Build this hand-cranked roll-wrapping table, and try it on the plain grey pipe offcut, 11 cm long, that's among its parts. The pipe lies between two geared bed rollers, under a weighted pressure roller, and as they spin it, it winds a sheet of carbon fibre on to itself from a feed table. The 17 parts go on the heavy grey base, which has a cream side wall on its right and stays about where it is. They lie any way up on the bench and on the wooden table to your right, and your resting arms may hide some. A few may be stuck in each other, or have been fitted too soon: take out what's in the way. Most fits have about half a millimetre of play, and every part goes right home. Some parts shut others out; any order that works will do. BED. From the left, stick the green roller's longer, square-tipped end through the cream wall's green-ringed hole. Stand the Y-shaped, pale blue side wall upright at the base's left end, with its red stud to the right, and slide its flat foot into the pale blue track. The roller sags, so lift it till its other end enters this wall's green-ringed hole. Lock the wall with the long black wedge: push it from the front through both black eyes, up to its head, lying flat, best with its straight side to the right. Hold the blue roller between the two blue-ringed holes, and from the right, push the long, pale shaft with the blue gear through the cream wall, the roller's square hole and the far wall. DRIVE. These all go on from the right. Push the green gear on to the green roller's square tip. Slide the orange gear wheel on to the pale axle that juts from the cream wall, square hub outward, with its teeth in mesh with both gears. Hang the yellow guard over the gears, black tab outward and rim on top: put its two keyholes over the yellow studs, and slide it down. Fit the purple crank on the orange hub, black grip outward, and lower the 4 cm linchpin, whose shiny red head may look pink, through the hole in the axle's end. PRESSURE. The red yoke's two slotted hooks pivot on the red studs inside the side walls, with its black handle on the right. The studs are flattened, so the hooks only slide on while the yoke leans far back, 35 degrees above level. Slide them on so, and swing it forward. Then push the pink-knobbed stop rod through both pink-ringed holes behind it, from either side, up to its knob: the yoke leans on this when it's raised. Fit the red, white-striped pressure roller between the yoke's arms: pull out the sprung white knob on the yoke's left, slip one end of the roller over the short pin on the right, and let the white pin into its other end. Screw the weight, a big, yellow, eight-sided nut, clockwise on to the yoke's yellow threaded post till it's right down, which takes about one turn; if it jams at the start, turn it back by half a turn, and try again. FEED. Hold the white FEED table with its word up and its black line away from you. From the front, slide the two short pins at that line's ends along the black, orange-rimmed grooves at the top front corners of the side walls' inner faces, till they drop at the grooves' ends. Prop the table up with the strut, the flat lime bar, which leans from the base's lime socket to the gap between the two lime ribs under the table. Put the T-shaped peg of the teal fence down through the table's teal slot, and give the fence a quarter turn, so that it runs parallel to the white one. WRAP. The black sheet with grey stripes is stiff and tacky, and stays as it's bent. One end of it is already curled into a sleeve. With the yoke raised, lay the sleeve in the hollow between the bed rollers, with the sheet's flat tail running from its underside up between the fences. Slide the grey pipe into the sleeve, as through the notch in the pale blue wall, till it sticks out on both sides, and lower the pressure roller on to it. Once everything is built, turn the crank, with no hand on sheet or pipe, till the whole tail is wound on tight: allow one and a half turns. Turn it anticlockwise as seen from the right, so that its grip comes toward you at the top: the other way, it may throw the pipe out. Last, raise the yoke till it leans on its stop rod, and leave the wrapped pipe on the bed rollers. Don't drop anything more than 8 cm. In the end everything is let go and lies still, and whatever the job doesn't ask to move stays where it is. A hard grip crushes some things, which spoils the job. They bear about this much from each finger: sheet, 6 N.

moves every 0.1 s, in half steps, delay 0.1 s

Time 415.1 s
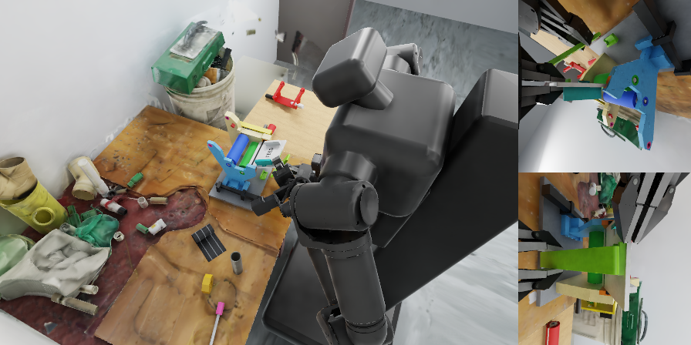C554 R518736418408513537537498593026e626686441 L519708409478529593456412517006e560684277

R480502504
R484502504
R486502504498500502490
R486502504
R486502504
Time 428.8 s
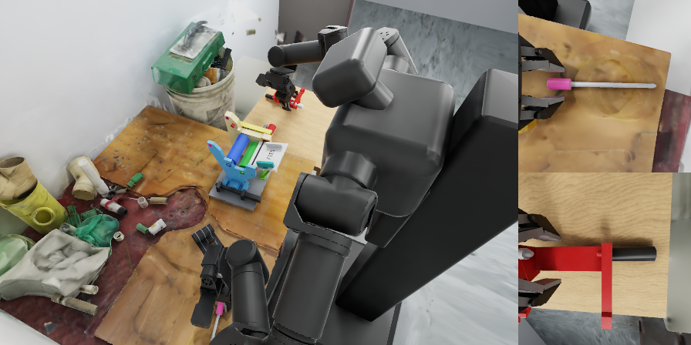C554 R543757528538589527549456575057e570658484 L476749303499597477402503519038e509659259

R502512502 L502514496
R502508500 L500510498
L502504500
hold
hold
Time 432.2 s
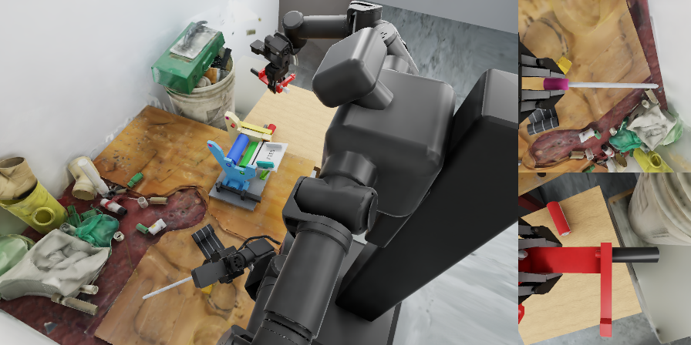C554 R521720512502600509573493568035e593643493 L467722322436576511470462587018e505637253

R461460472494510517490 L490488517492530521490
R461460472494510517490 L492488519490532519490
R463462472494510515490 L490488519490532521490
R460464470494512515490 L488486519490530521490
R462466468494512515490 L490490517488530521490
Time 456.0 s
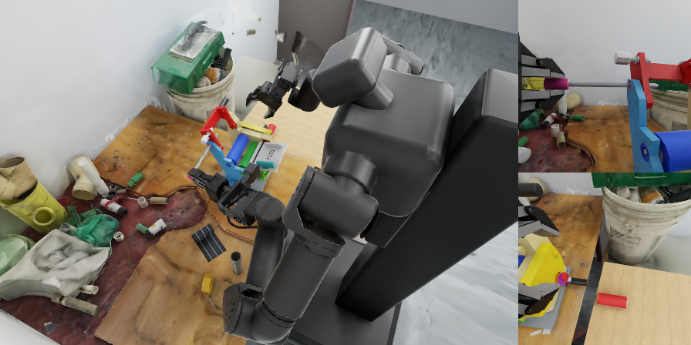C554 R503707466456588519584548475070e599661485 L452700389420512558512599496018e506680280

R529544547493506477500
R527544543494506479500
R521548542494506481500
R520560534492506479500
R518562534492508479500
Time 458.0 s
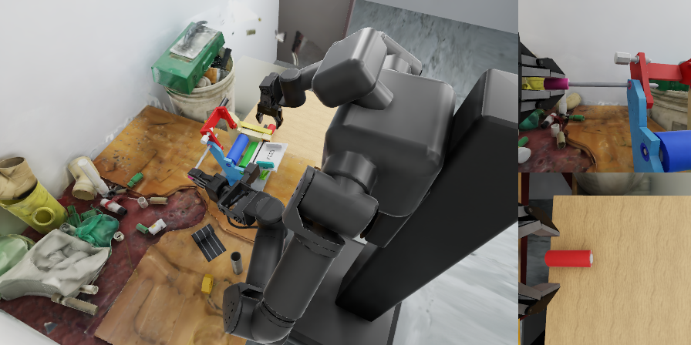C554 R515746484500600501591500459070e593663484 L452700389420512558512599496018e506680280

R496504500
hold
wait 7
R500524500500500498491
R500544500500502498491
R502542498498502500493
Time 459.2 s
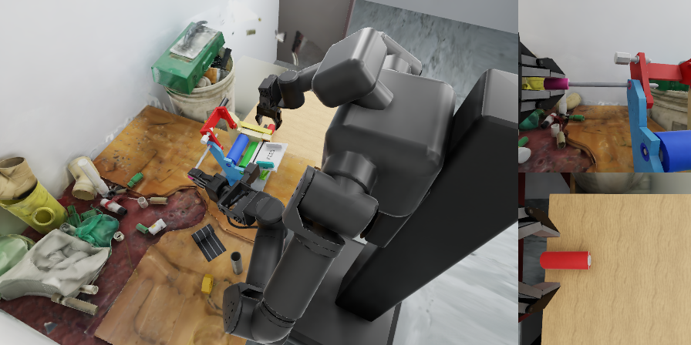C554 R514751484500600501591500459063e591665483 L452700389420512558512599496018e506680280

R504534500
R504530500
R504528498
R504524498
R504518500
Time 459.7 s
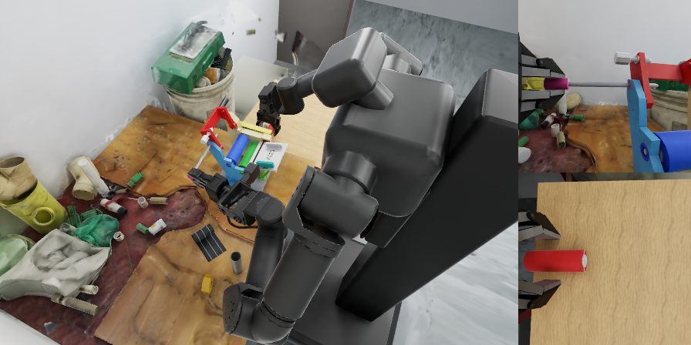C554 R514758484500600500591500459061e590668481 L452700389420512558512599496018e506680280

R502512500
R502512500
R502514498
R504514498
R504514498
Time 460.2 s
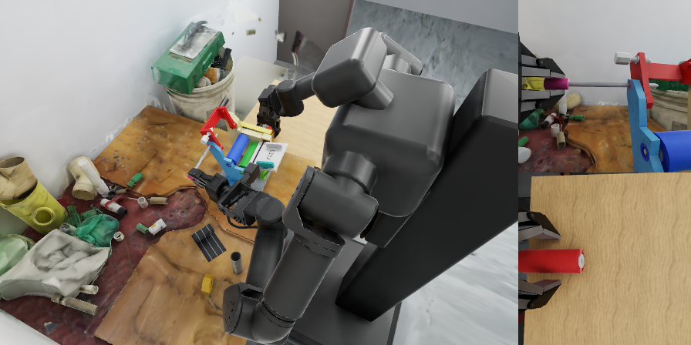C554 R514761484500600500591500459061e589669480 L452700389420512558512599496018e506680280

R502508500
R502504500
hold
hold
hold
R502500500500500498460
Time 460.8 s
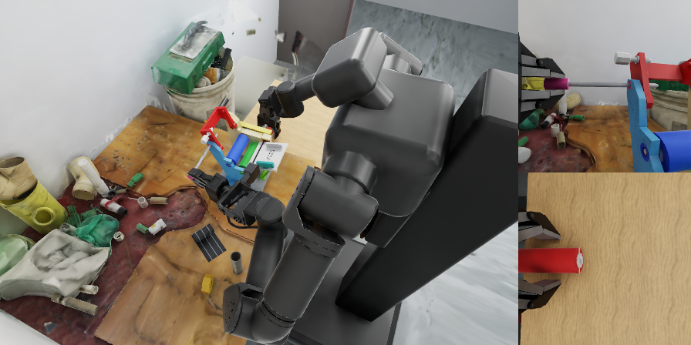C554 R514762484500600500591500459061e589669480 L452700389420512558512599496018e506680280

R502500500500500498460
R500500498500500500460
R500500500500500500466
R500498500500500500466
R500498500500500500466
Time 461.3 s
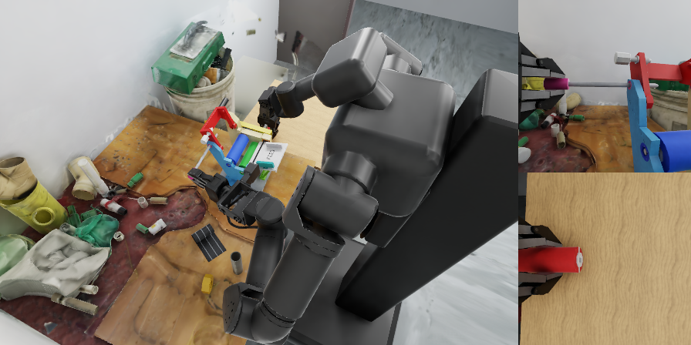C554 R514762484501600500591500459036e589669480 L452700389420512558512599496018e506681281

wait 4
L506498519
L514498537
L519500546500500500490
L516500538
L514500533
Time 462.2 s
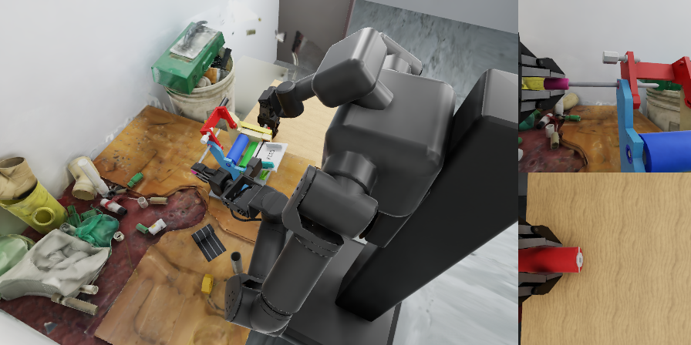C554 R514762484501600500591500459036e589669480 L455700396419512558511599496018e506684287

L508500519
L506500515
L506500515
L508500517
L508500515e512514517
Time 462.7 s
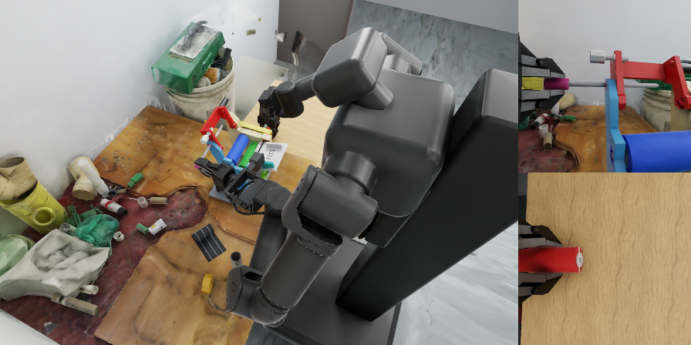C554 R514762484501600500591500459036e589669480 L456700400419512558511599496018e506687292

L506500515e514514515
L506500513
L506500513500498500490
L505500509
L503500508
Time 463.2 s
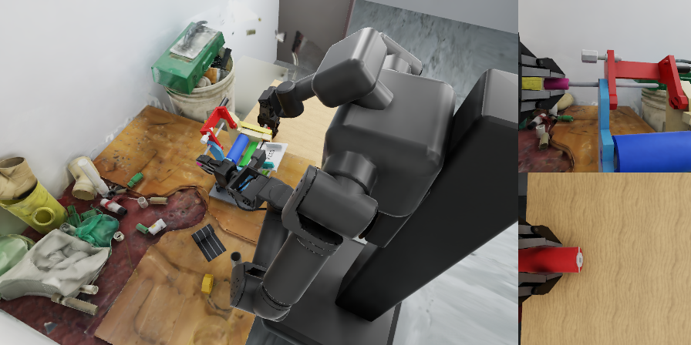C554 R514762484501600500591500459036e589669480 L458700403419512557511599496018e508689295

hold
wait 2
L503500510
L506500513
L508500515
L506500517
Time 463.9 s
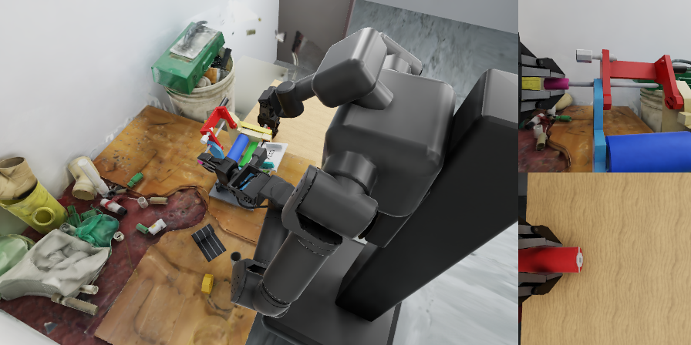C554 R514762484501600500591500459036e589669480 L458700405419512557511599496018e508690297

L506500517
L506500513
L505500511500502500490e510506503
L503498512e512506501
L503500508
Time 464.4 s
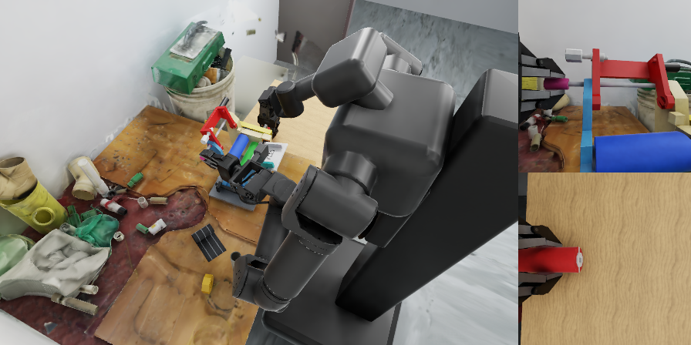C554 R514762484501600500591500459036e589669480 L459700408419512558511599495018e509691300

L503500510
L505500509
L505500511
L503500508
hold
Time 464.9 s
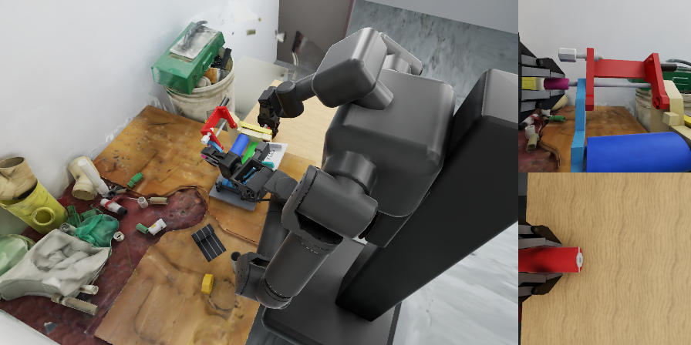C554 R514762484501600500591500459036e589669480 L460700410419512557511599496018e510692302

hold
hold
L503500506
L505500511
L505500511
L505500509
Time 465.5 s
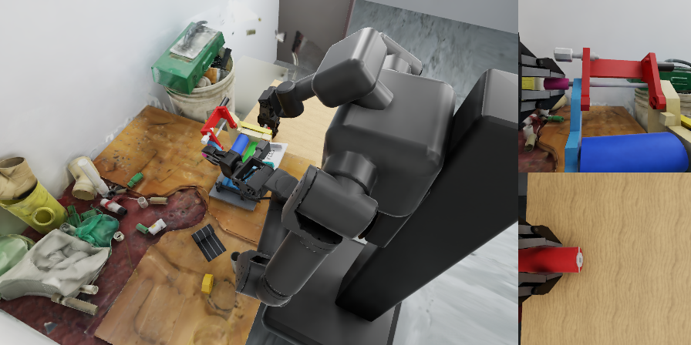C554 R514762484501600500591500459036e589669480 L461700412419512557511599496018e510692303

L505500508
L505500506
L503500506e515508506
L503500506e515508506
L503500506
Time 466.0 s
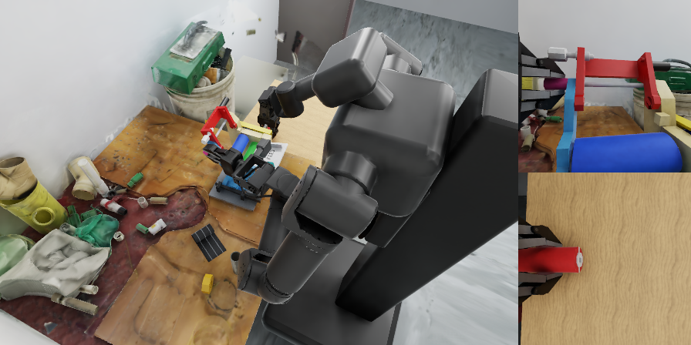C554 R514762484501600500591500459036e589669480 L462700413419512557511599496018e511693305

L503500506
L502500504
L502500504
L502500504
L502500504
L502500504
L502500504
L502500504
L502500504
L504500504
L504500504
L502500504
L502500504
L502500504
L502500504500500500514
L504500504500500500512
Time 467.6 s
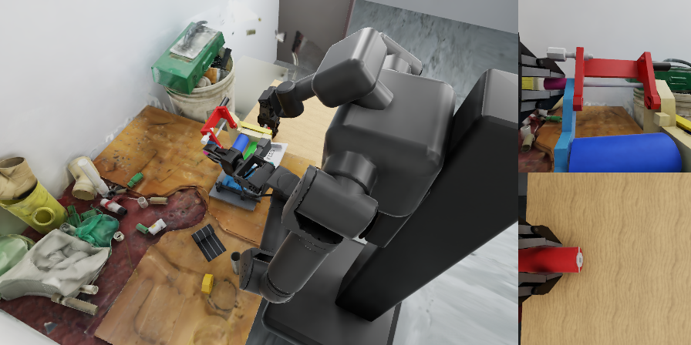C554 R514762484501600500591500459036e589669480 L461700414419512557511599496019e512694306

L504500504500500500509
L498504496
L498502496
L498502496
hold
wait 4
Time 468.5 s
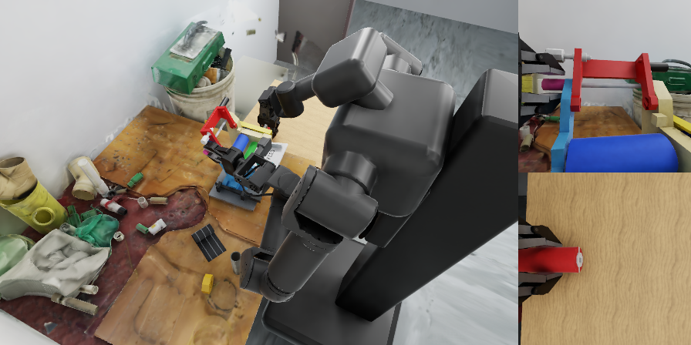C554 R514762484501600500591500459036e590668481 L462700414419512557511599496028e513694305

hold
R500474500 L524498483
R500448500 L548494464
R496446502 L553498468
R494442501503498508490 L532496480505510487500
R496434500505498511490 L517494486508518481500e500482442
R498442500505498509490 L507486487508516485500e498482446
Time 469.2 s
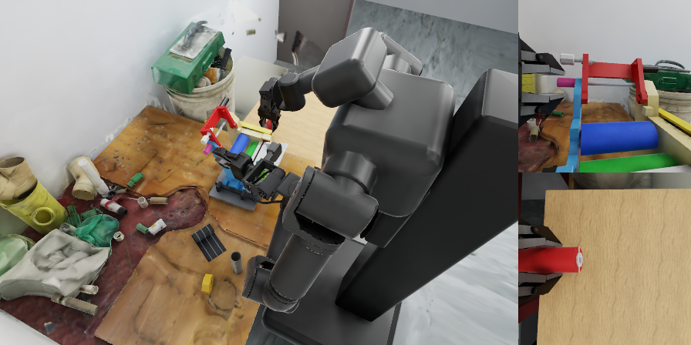C554 R514747484497600502591504459036e593663484 L470699408423515562517598497028e514692297

R496442498505498511490 L499490490506514483506
R496434500506496515490 L494490497508516481506
R496436502506496517490 L489486495508514485500
R498436502508496517490 L489486495508514485500
R498432498508496517490 L490488499508516483500
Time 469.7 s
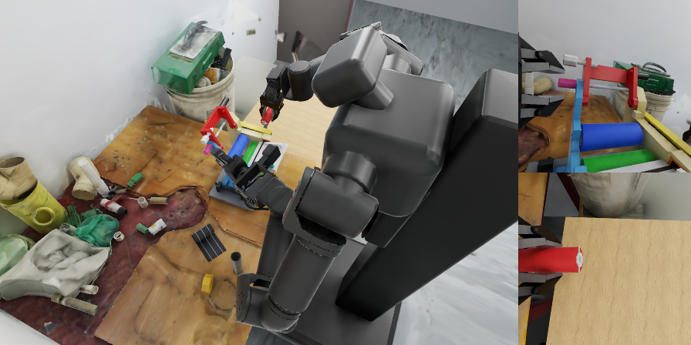C554 R513732485484598508591518462036e601655488 L470698407436523573533594499033e511686286

R498434500506498515490 L488484497508516485500
R496434498506498515490 L488484497508516485500
R494430499508496519490e531464505 L487486495508516485500
R496434496508496517490e528466503 L485486496508514485500
R495438491508498517490 L485490496508514485500
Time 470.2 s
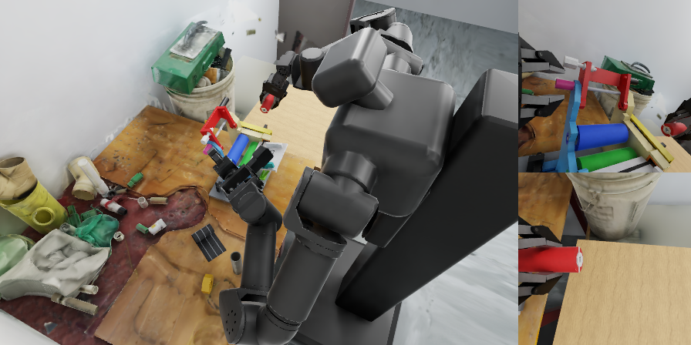C554 R512714485469594514588534466036e607645490 L468696406453527584548588499033e506678277

R488434485508496521490 L486492498508516483500
R488440483506496519490 L485492496506514485500
R485442477506498519490 L483490496506514485500
R480442468509498523490 L486492498508516483500
R482450468508496521490 L483492496506514485500
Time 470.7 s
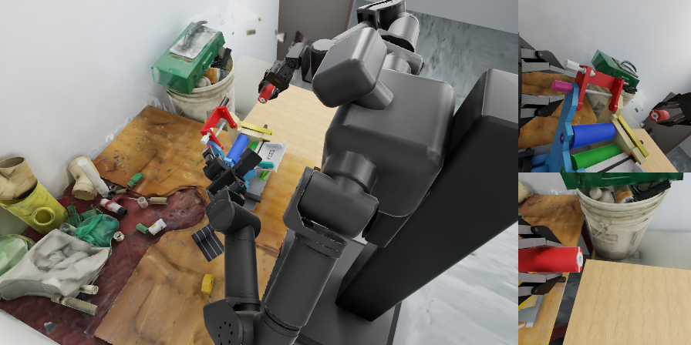C554 R508698480451585520580553471036e610640490 L466695406471527592561579496033e503672273

R479458458506496519490e499536492 L483492496506514485500
R473458453506498521490e489564487 L486490498508516483500
R476470448502498520490 L484494498506514485500
R476476446502498520490 L484494498506514485500
R469474439502498522490 L488490499508516483500
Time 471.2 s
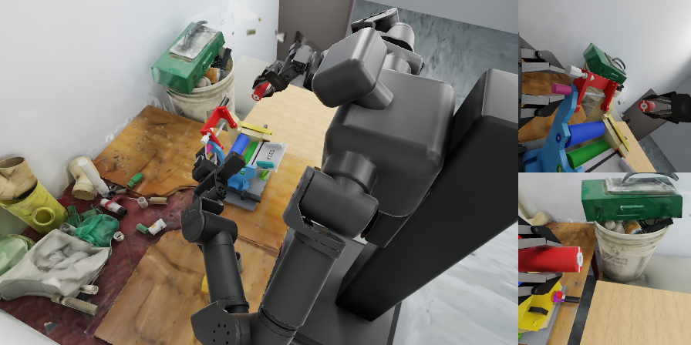C554 R502687471436572525568569476036e607650488 L463694405489525596572569490033e500670273

R471480437502496518490 L486490500508514483500
R469482437502496518490 L486490500506514483500
R467480439504498522490e455584459 L488490501508516483500
R469484441504498520490e462580452 L488490501508514485500
R469494439502500516490 L486492502508514483500
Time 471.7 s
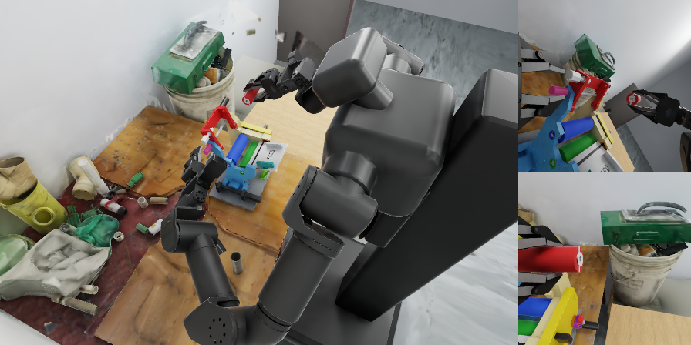C554 R494680456423557527554582481036e596667480 L461692405506520598580558483033e497671277

R463494436504500516490 L488490501508516481500
R463496440504498516490 L488492501508514483500
R462508446501500512490 L490492501508514483500
R460518448501502510490e474558428 L492494501508516481500
R462522450503500508490e482554428 L490492503508514485500
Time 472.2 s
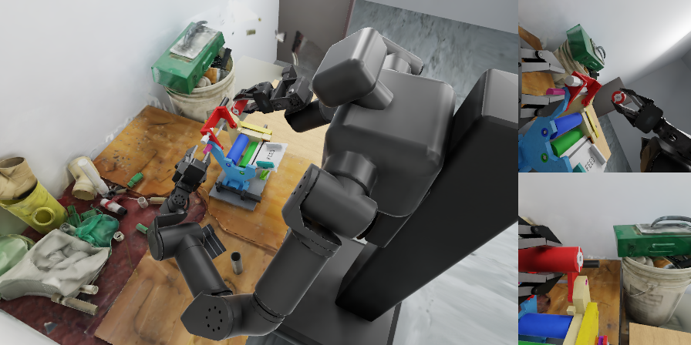C554 R485680442416546529542589483036e587682467 L459691404524511596585545474033e495674284

R479516470 L492494505505508491500
R482514480500502502490 L494494503503506492500
R480514480 L496494502505508491500
R479516476 L496494502505508491500e500514522
R484512482500502502490e496518466 L498496504503506494500
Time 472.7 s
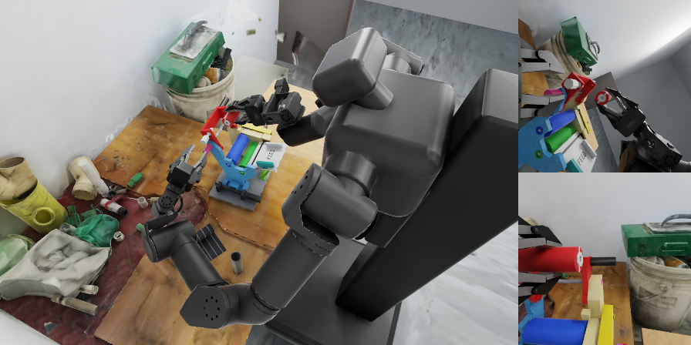C554 R480684436415544531541590483036e584689457 L458690404532506594586539468033e493677290

R486508485e500518468 L496494502504502496500
R491510489 L498496502504502496500
R491506491 L498494502504504496500
R491504491502500502490 L498494502504504496500
R491504489 L498494502
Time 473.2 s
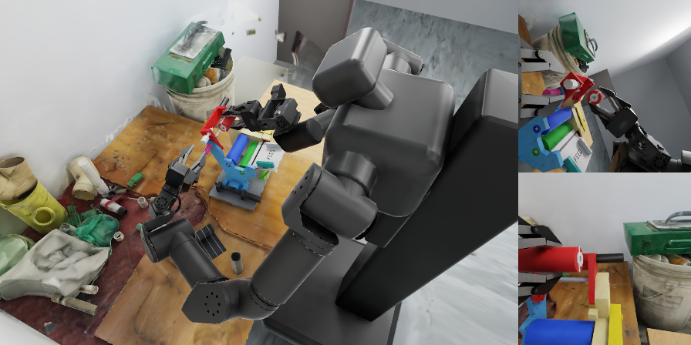C554 R477686433415543532539590483036e583692452 L457689404535503594587536466033e493678292

R491506489 L500496502502502498500
R491502491e502508482 L500496502504504498500
R495500494e504508485 L500496504
hold
hold
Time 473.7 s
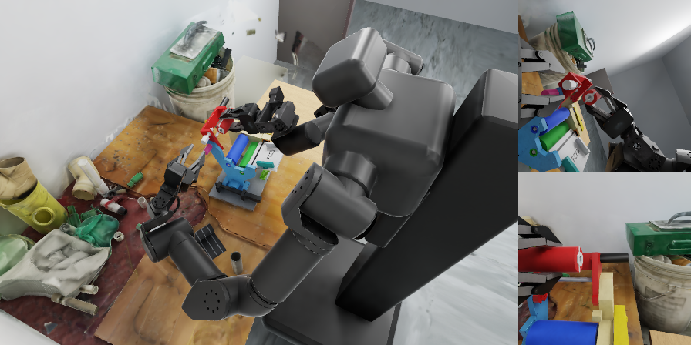C554 R476687432415543532539590484036e583693449 L457689404536502593587536466033e493678294

hold
hold
hold
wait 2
L508500519
L516502536
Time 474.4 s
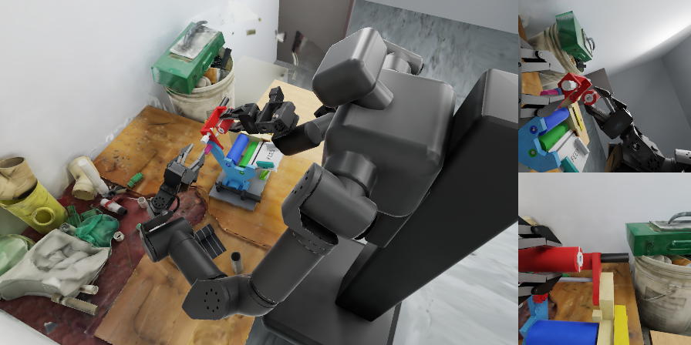C554 R476686432415542532539591484036e583693449 L457689405536501593587536466033e493679295

L518500532502500500500
L513500527
L511502525
L511500523502500500500
L508500517
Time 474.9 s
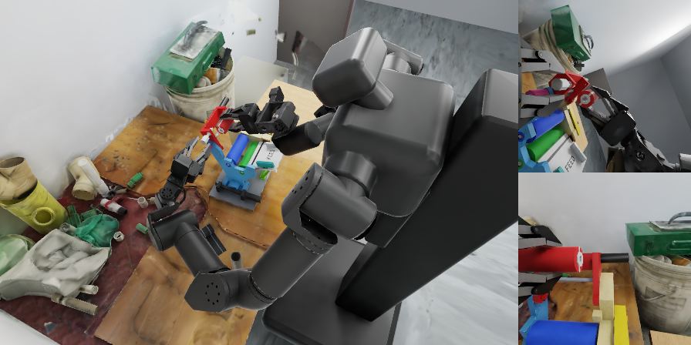C554 R476686432415542532539591484036e583693449 L461689413537500593587536466033e493681299

L506502515
L503502510
L503502508
L503502510
L504500514
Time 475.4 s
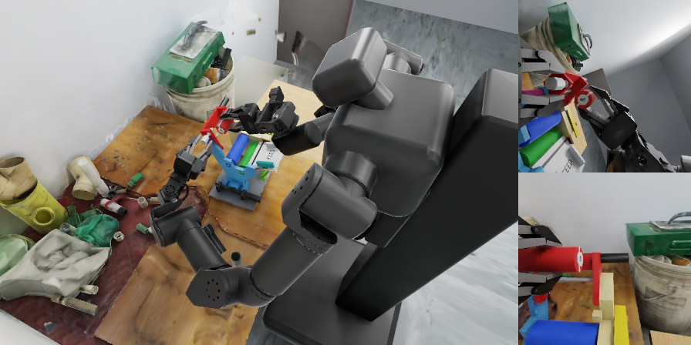C554 R476686432415542532539591484036e583693449 L462689415536499593587536466033e493681300

L503500512
L501500506
hold
hold
hold
L500500502500500500467
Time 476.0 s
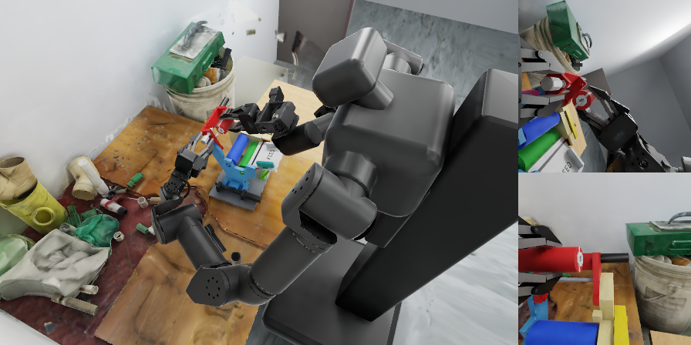C554 R476686432415542532539591484036e583693449 L462689417536499593587536466033e493682301

L500500500502500500467
L500500500500500500479
L500500500500500500482
L500500500500500500482
L500500500500500500482
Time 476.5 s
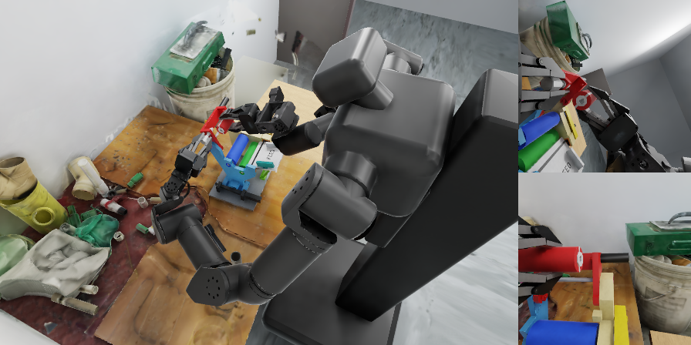C554 R476686432415542532539591484036e583693449 L462689417536499593587536466019e493682301

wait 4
L499500494
L497500488
L494500485
L494500485
L494500487
L494500487
L494500487
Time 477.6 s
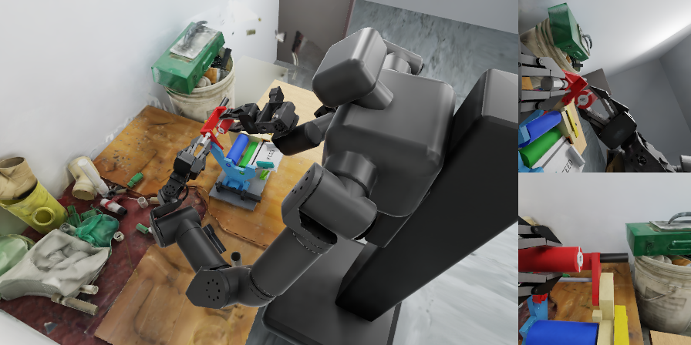C554 R476686432415542532539591484036e583693449 L461689414536499593587536466019e493681300

L494500487
L497500492
L498500496
L500500496
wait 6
R492504501502500502490
R486506504504500504490
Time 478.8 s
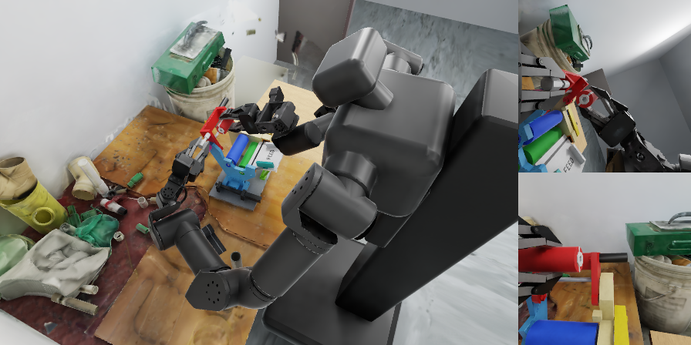C554 R475686432415541532538591485036e583693449 L461689413536499593587536466019e493681299

R486508504
R490502501
R492502503500502502490
R490504503
R492504503
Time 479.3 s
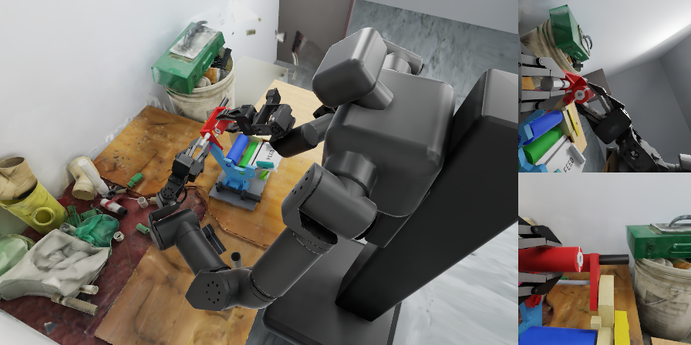C554 R473688432414540533537592486036e582693449 L461689413536499593587536466019e493681299

R492502503
R492502505
R494500503
hold
hold
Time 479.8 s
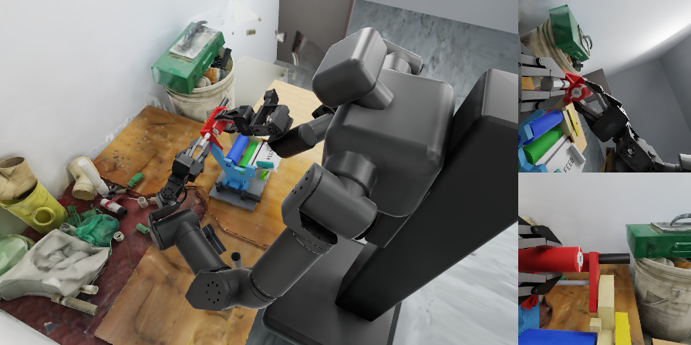C554 R471688433414540533537592486036e581693449 L461689413536499593587536466019e493681299

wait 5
R496504502
R491506505
R492502505
R494500503
R494502501
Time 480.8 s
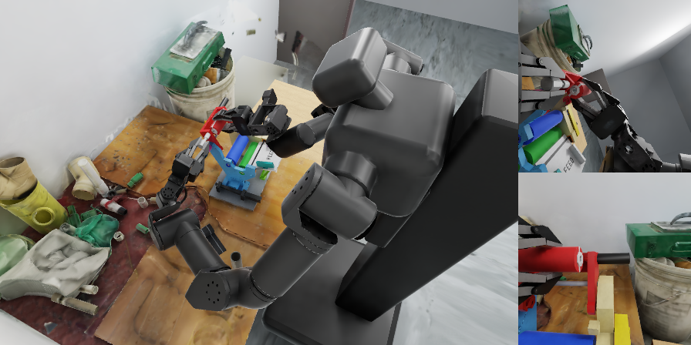C554 R470689434415540533537592485036e580693449 L461689413536499593587536466019e493681299

R492502503
R492502503
R496500500
hold
hold
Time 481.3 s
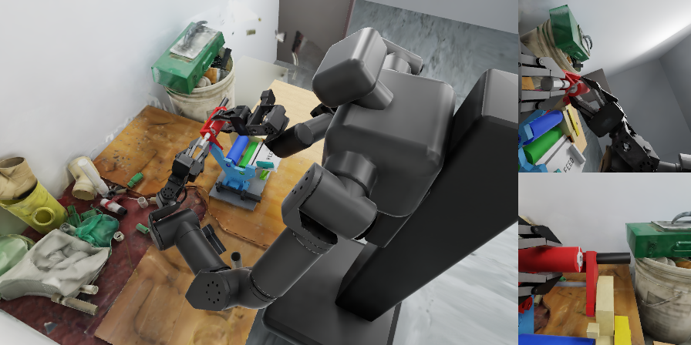C554 R469690434415540533537592485036e579692449 L461689413536499593587536466019e493681299

hold
R494500501
R490502503
R491504505
R491504505
R492502503
hold
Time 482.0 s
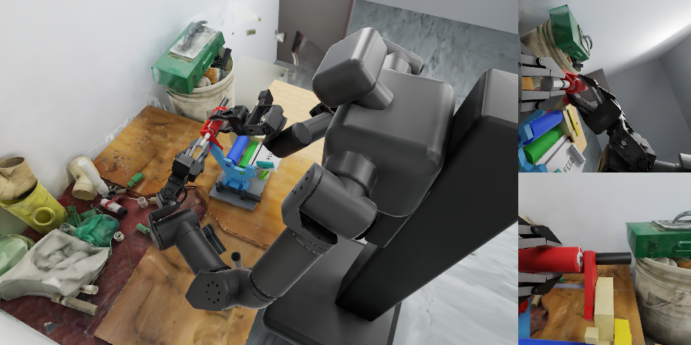C554 R467691435414540533537592485036e579692449 L461689413536499593587536466019e493681299

hold
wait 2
R500500502
R503500506
R505500508
R505500509
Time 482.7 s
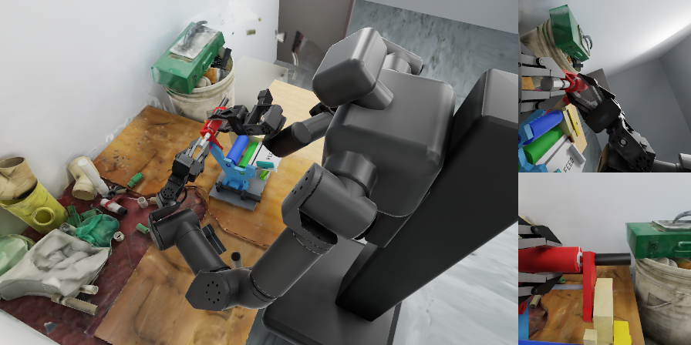C554 R467690436414540533537592486036e579692450 L461689413536499593587536466019e493681299

R503500508
R503500506
R501500506
R501500506
R501500506
R501500506
R501500506
R500500504
R500500504
R501500506
R500500504
R500500504
R500500504
R498500504
R496502502
R496500502
R498498502
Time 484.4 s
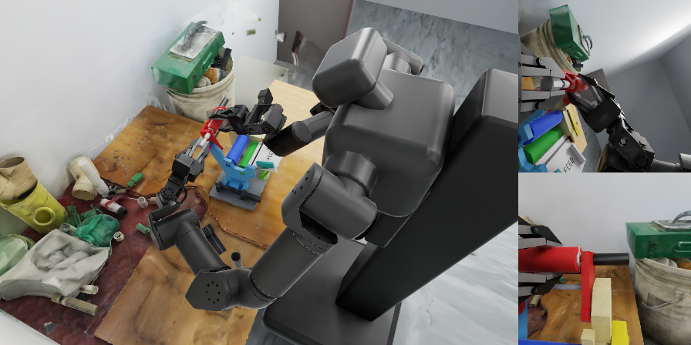C554 R467691436414540533537592486036e579692450 L461689413536499593587536466019e493681299

R500496502
R500494502
R502496500
R504496498
R504498498
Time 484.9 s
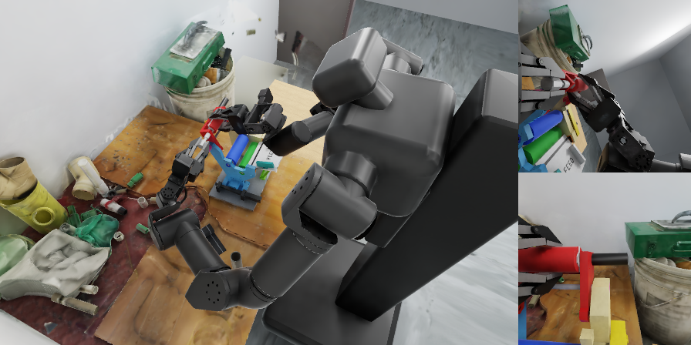C554 R467691437415540533537592486036e579692450 L461689412536499593587536466019e493681299

R504502496
R500502496
R498504496
R498504498
R496502498
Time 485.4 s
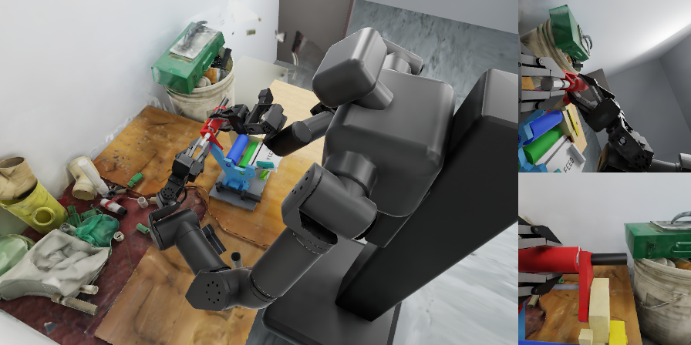C554 R467691437414539534536592486036e579692450 L461689413536499593587536466019e493681299

R496500498
R496496498
R498494498
R500492496
R502496498
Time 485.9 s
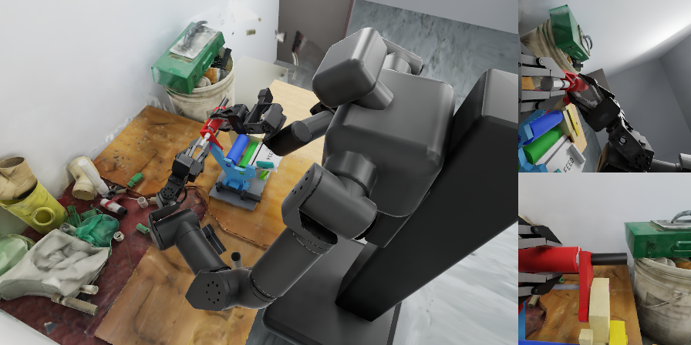C554 R467691437415540533538592486036e579692450 L461689412536499593587536466019e493681299

R502500502
hold
hold
hold
hold
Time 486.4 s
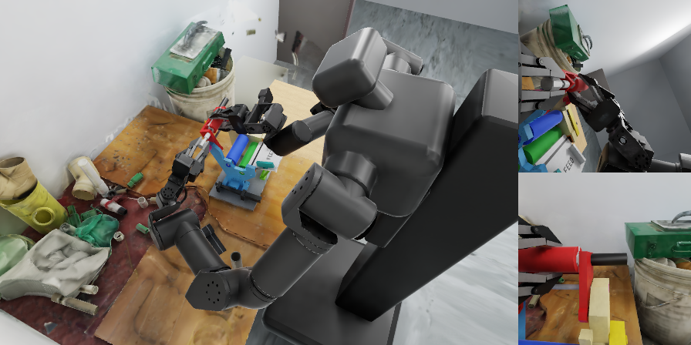C554 R467691437414540533537592486036e579692451 L461689413536499593587536466019e493681299

L501500506
L503500510
L506500513
L506500515
L506500517
L506500515
L503500512
